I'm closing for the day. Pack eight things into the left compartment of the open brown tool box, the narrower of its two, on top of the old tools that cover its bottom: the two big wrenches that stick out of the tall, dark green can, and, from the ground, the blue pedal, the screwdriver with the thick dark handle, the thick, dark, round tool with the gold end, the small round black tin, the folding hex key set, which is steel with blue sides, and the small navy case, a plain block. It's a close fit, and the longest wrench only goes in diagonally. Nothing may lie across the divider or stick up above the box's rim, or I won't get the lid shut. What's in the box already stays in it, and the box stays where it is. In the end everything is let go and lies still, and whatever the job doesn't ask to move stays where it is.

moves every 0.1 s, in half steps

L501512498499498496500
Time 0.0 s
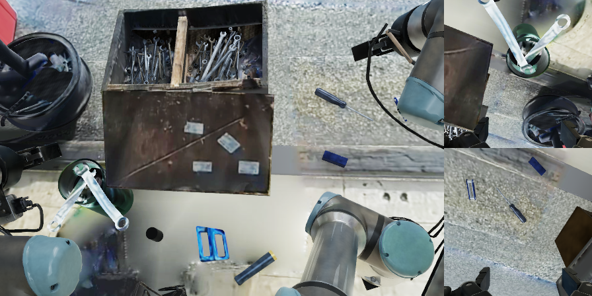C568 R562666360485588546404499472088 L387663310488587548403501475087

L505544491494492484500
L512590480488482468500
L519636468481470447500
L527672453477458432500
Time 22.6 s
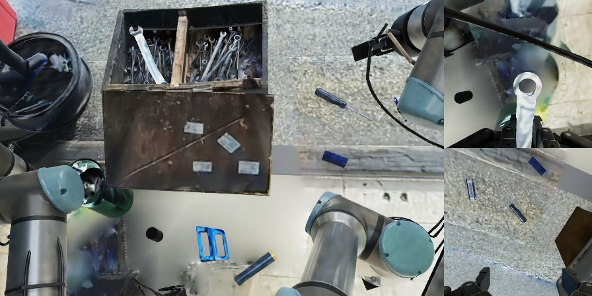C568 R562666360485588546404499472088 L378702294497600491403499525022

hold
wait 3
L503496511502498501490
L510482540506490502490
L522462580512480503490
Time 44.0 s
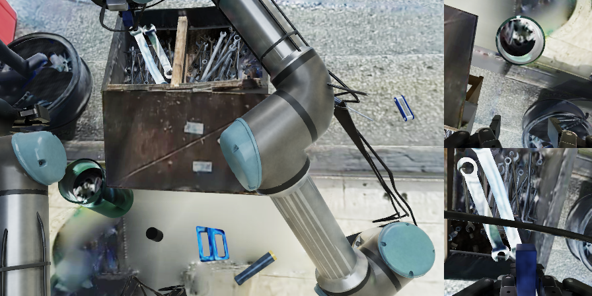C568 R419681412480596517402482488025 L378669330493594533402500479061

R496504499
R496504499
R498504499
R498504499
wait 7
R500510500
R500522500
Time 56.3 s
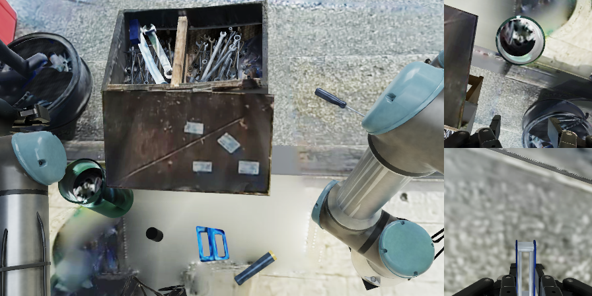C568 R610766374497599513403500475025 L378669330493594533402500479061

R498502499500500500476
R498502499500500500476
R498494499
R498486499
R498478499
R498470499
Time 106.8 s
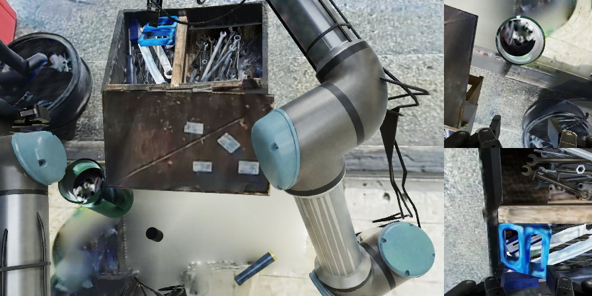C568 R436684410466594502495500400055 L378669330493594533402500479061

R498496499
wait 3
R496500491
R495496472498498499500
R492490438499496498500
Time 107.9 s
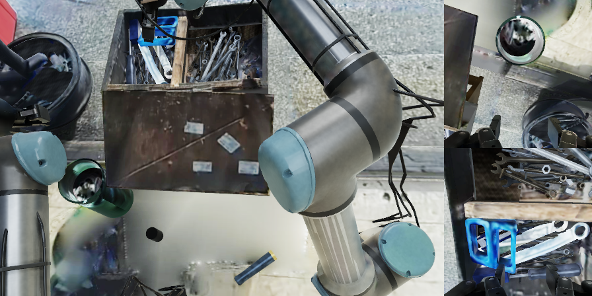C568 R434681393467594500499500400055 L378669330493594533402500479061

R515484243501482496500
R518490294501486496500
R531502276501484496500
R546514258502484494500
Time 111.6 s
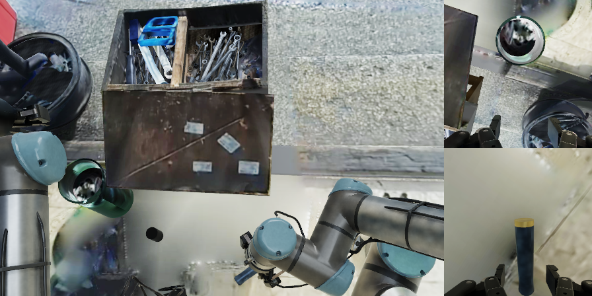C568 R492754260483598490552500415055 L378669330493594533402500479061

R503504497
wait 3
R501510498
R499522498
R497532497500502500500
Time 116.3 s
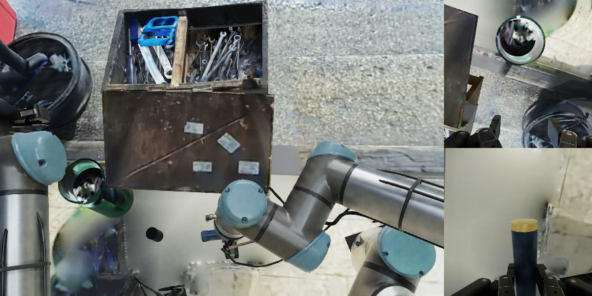C568 R476721278479598499504500400030 L378669330493594533402500479061

R495372540501540502490
R500422523501524502490
R501458513500512500490
R502480507500506500490
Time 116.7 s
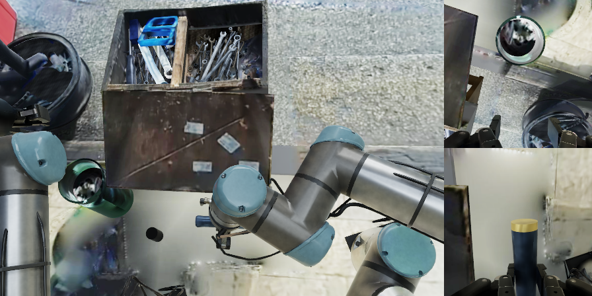C568 R476709281478598502491500400030 L378669330493594533402500479061

R501490504
R501494502
R499496502
hold
R496494507500502500490
R487484519500508500490
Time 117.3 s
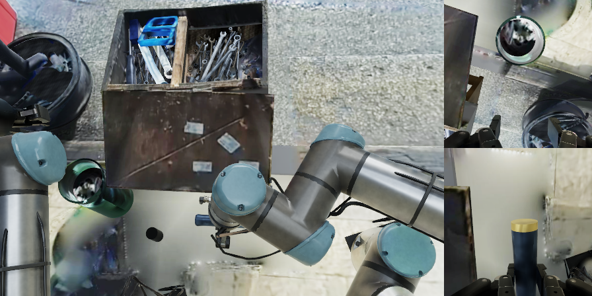C568 R476708281478598502490500400030 L378669330493594533402500479061

R471470540498518499490
R451452566499530498490
R432432591497540497490
R414418620497552495490
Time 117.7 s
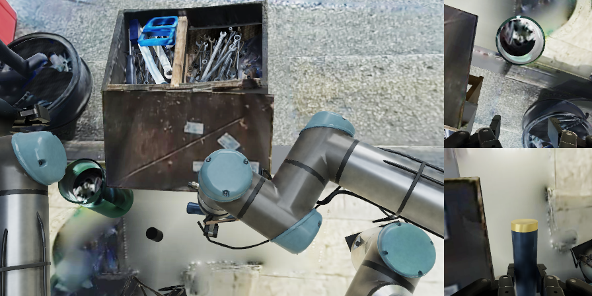C568 R471703288479598503480499402030 L378669330493594533402500479061

R399406645495562495490
R386402668495570495490
R378402691495578495490
R374406708497584495490
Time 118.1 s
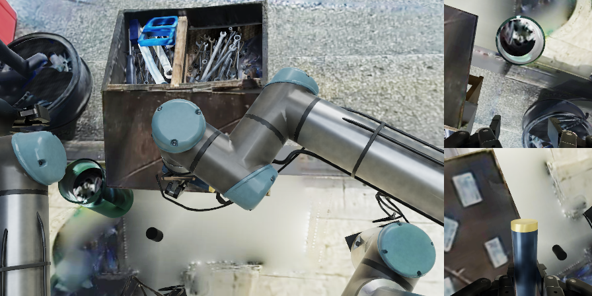C568 R457691307483598507453498412030 L378669330493594533402500479061

R402432664497566495490
R404440673499568496490
R405448684499572496490
R402454703499580496490
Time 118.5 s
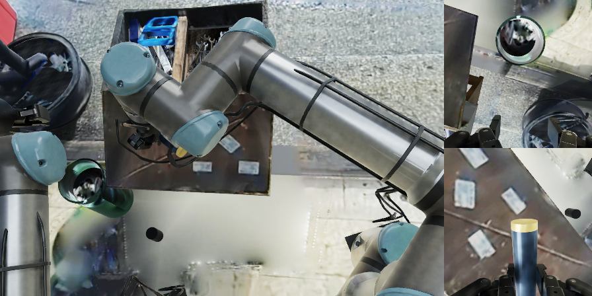C568 R445683328488599510429498429030 L378669330493594533402500479061

R403462720501586498490
R411474725501588498490
R420486721502586499490
R434498708502580499490
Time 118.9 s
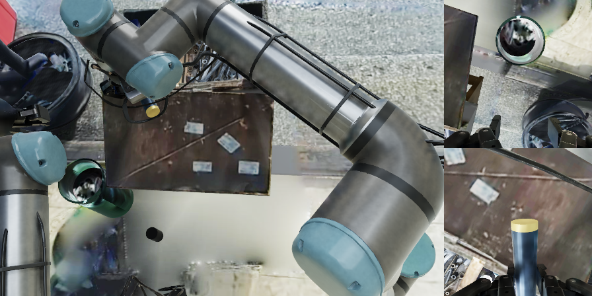C568 R433679355493599514409499459030 L378669330493594533402500479061

R447508691502574499490
R459516669502566499490
R469520645502558499490
R479520617502546501490
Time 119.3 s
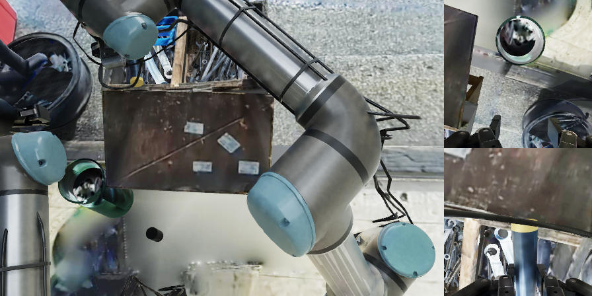C568 R427680375498599516401500486030 L378669330493594533402500479061

R488516584502534501490
R494512554502522501490
R497508532500512500490
R499504518500508500490
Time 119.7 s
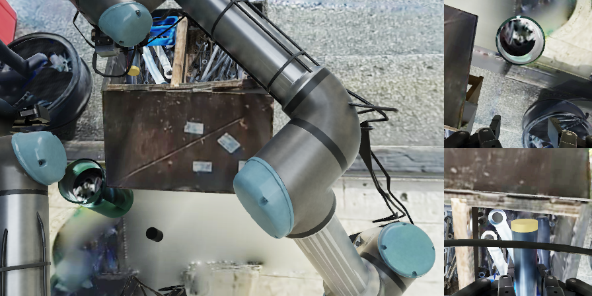C568 R426682383499599517400500497030 L378669330493594533402500479061

R501502511
R500502506
R501502504
R501502502
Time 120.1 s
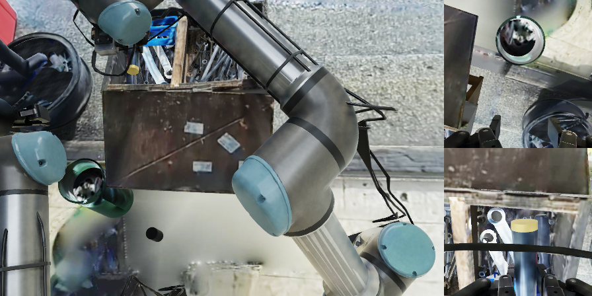C568 R426682384500599517400500499030 L378669330493594533402500479061

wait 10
R500510500
R501520498
R501530498
R501536498
R501536498
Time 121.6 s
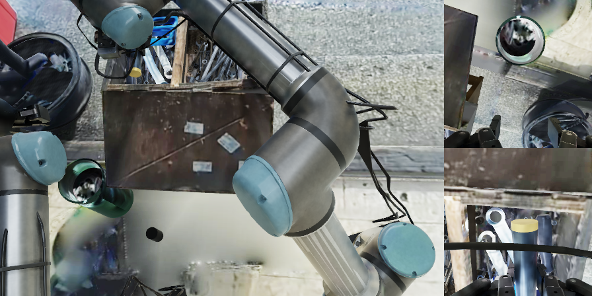C568 R426686384500599517400500499030 L378669330493594533402500479061

R501538498
R501538498
R501538498
R501538498
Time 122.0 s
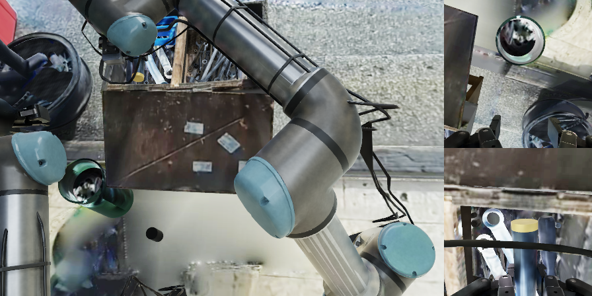C568 R426691384500599517400500499030 L378669330493594533402500479061

R501538498
R501536498
R501532498
R501528498
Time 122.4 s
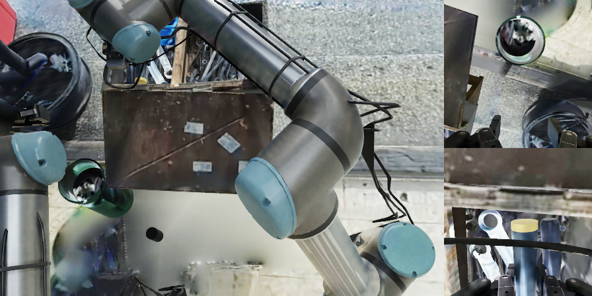C568 R426696384500599517400500499030 L378669330493594533402500479061

R501522498
R501514498
R501508498
R501502498500498500514
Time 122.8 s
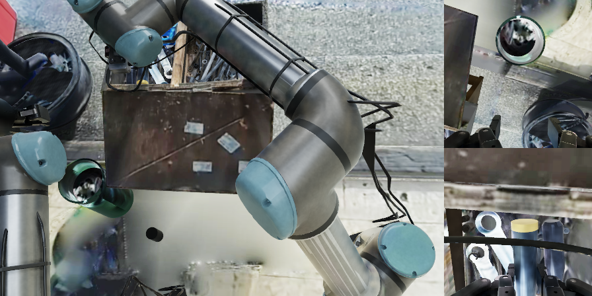C568 R426699384500599517400500499030 L378669330493594533402500479061

R500500500500498500508
R500498500500498500508
R500496500502500501508
R500496500502500501506
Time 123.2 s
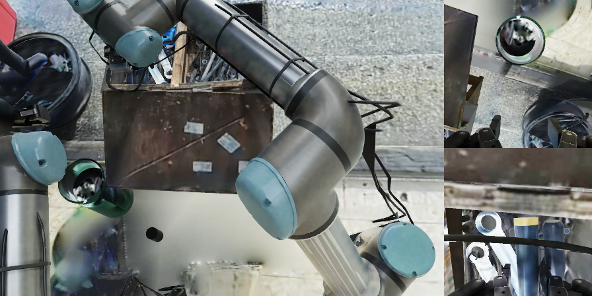C568 R426699384500599517400500498039 L378669330493594533402500479061

hold
R501486498
R501476498
R499466496
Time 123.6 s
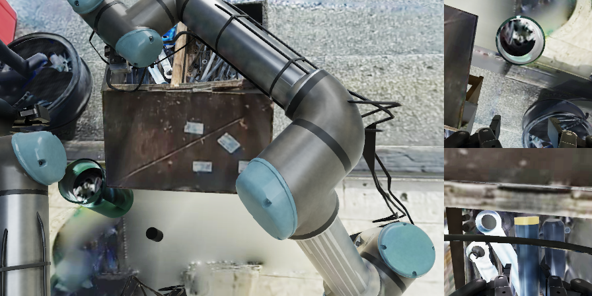C568 R426699384500598517400500499038 L378669330493594533402500479061

R499458498
R499454498
R499452498
R499454498
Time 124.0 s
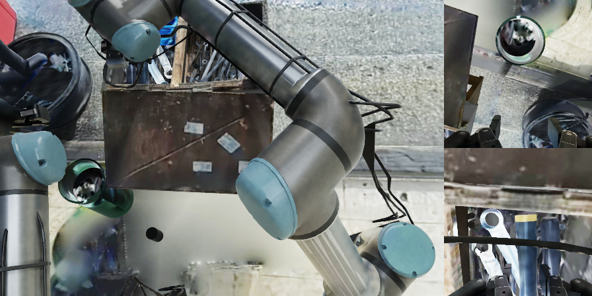C568 R426694384500598518400500499038 L378669330493594533402500479061

R499454498
R499456498498500499517
R499456498498500499517
R499456498498500499540
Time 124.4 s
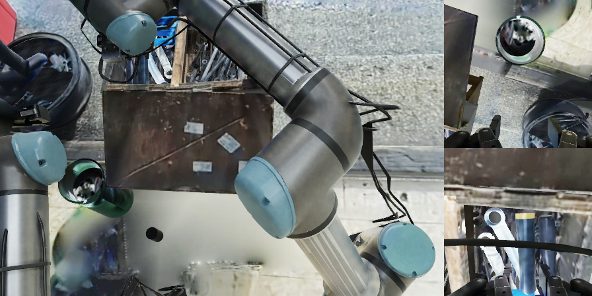C568 R426689384500598517400500499038 L378669330493594533402500479061

R499456498500500500540
R499468498500500500539
R499478498500500500533
R499488498500500500521
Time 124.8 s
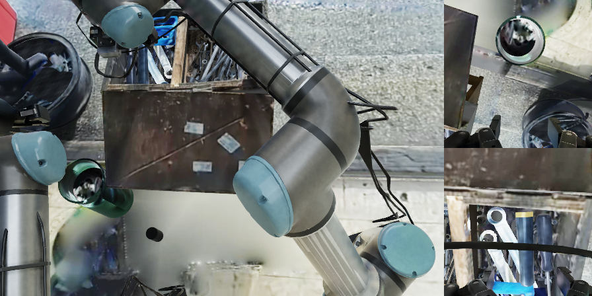C568 R426684384500598517400500499082 L378669330493594533402500479061

R499494498500498500510
R499496498
hold
hold
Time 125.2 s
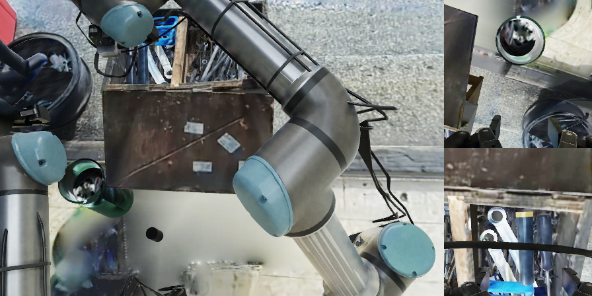C568 R426684384500598517400500499088 L378669330493594533402500479061

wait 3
R510492501
R542476507499498502500
R589452516501494502500
R647426523503490505500
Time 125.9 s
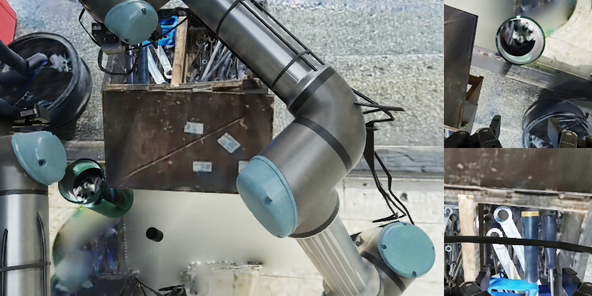C568 R431681385499599517400500497088 L378669330493594533402500479061

R703406522507486506500
R752396510509482506500
R709420502507486506500
R730426483509484505500
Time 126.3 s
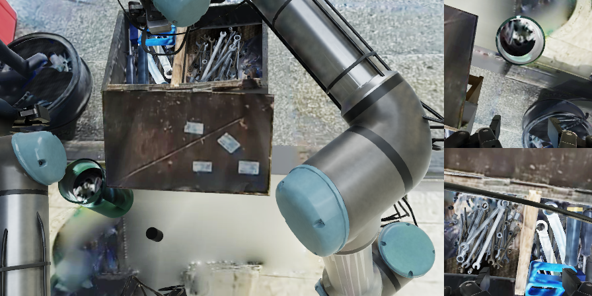C568 R456670387496598520400498490088 L378669330493594533402500479061

R747436461511482505500
R697454462510486503500
R714462442512482503500
R718478422514482502500
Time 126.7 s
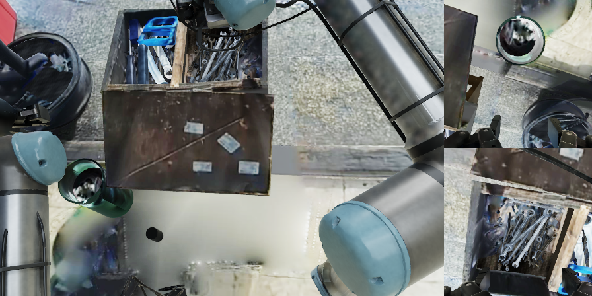C568 R482663382493597523401497483088 L378669330493594533402500479061

R725494403516480500500
R716510390517480498500
R691524390517482498500
R653532402515484498500
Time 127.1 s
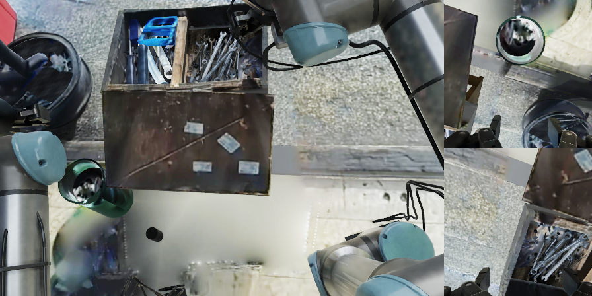C568 R508663370491595529403498475088 L378669330493594533402500479061

R610530424511488497500
R569524450507492498500
R539516471
R520510487
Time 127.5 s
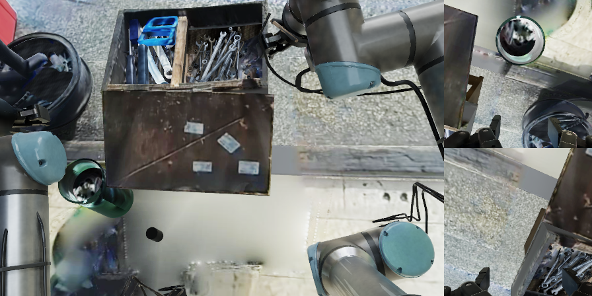C568 R519666363490594532404500471088 L378669330493594533402500479061

R510506494
R505502497
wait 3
L511506497498502499500
L540518488492510498500
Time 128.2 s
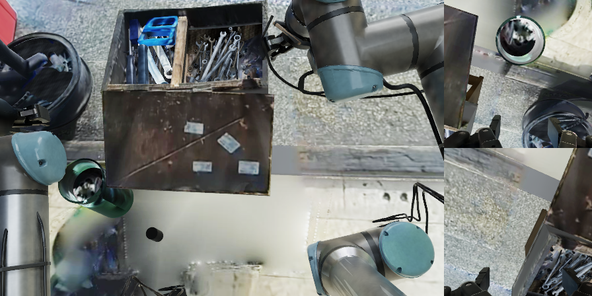C568 R519666362490594532404500470088 L378669330493594533402500479061

L586540471484518498500
L637564446473530499500
L679586413465542501500
L704606379455552505500
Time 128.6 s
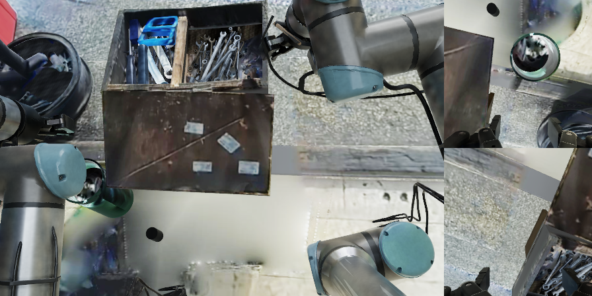C568 R519666362490594532404500471088 L393675325497597525400499490061

L663586395464544505500
L659596369458548509500
L648604343455554515500
L637616313451562522500
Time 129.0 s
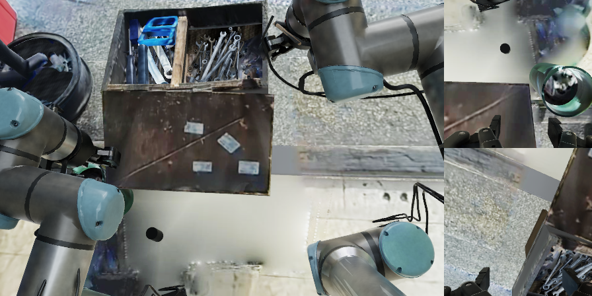C568 R519666362490594532404500471088 L414687309497600508401496512061

L602592345462552519500
L575594336460554525500
L549592335463556529500
L526594333463560536500
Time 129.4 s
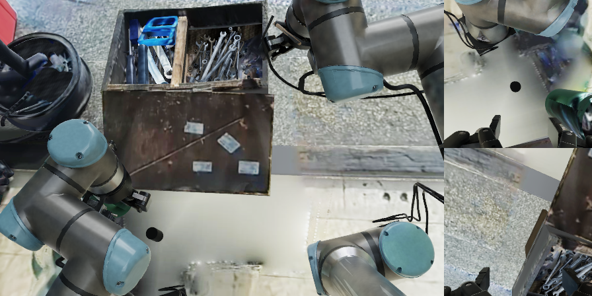C568 R519666362490594532404500471088 L425699289487599492407491536061

L503590341467560539500
L485580363471556538500
L475566394479548534500
L474548427485536525500
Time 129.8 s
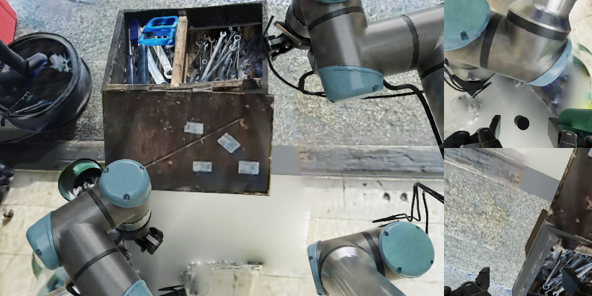C568 R519666362490594532404500471088 L425709271470594485420484558061

L481530456491524516500
L488518476495514509500
L493508488497508505500
L495504495
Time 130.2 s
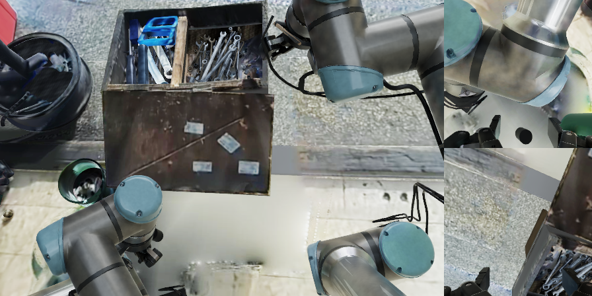C568 R519666362490594532404500471088 L423712267464592485426481565061

L497502497
hold
L503510505499506504500
L518534519493520511500
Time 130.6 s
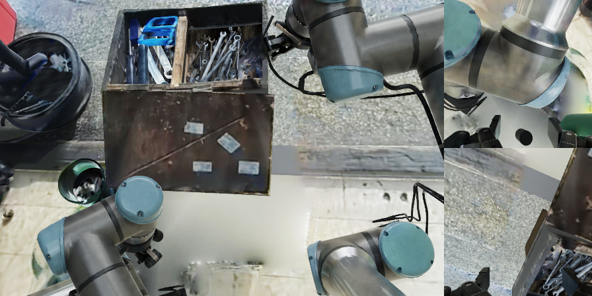C568 R519666362490594532404500471088 L423712267463591485427481566061

L533568540486544521500
L547608556475568533500
L553644566465590545500
L549668565457604553500
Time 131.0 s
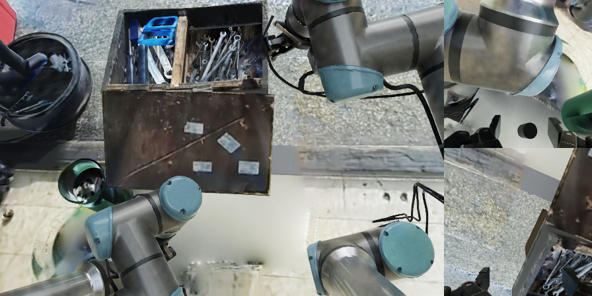C568 R519666362490594532404500471088 L428723273448585488448480583061

L536678557451610557500
L519670546451606557500
L505648536454592554500
L495612526464572542500
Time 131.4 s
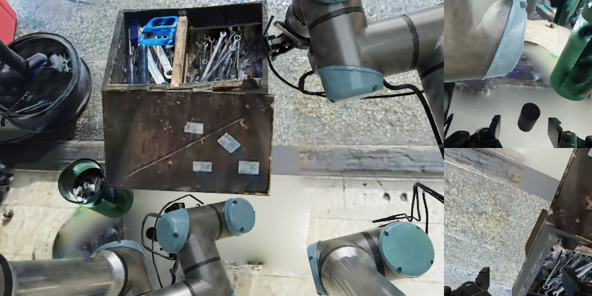C568 R519666362490594532404500471088 L431742279429571498488490599061

L493572517476548529500
L494542509485528517500
L497520505494514509500
L498510501497506503500
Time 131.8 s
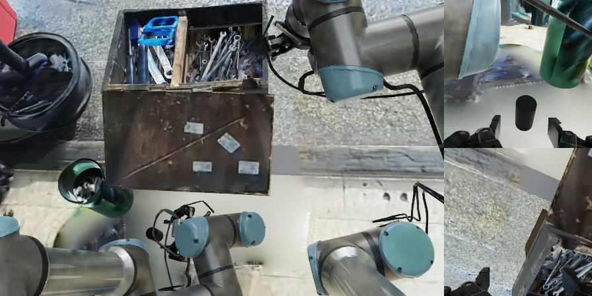C568 R519666362490594532404500471088 L431750281422562506508500600061

L499504502
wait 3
L493508502
L484516504
L476522506
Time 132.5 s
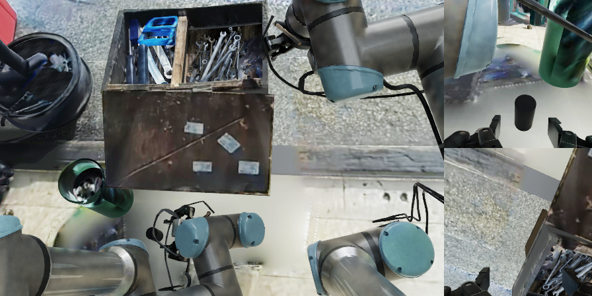C568 R519666362490594532404500471088 L430752281422562507509500600061

L471526507
L469528508
L467530508
L467530506
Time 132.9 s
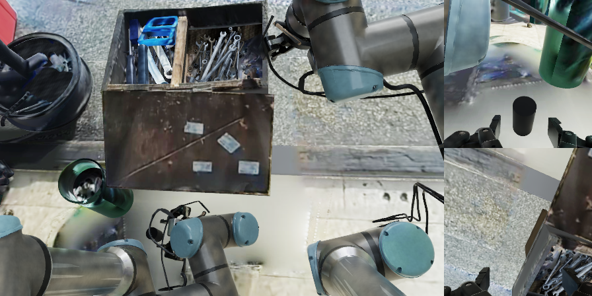C568 R519666362490594532404500471088 L426755282422562507509500600061

L467528506
L472522503
L474520503
L475518501
